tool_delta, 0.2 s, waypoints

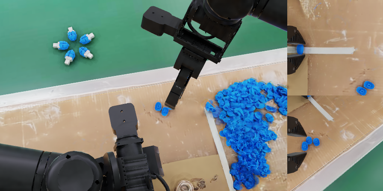R 73 724 272, -22 93 -31, 42 37 83, 36. L -7 745 92, 0 100 1, 98 0 20, 23. Camera 768, 0 93 36, 100 0 0

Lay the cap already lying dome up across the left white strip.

R500503504501497506502 L495501507500499500494
